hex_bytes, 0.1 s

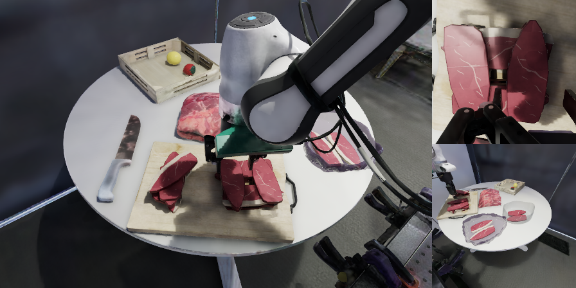R 59 509 427, 0 100 0, -99 0 -12, 72. Camera 606, 2 71 70, 100 -3 0

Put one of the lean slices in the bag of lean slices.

8047FE83F8008008002F5
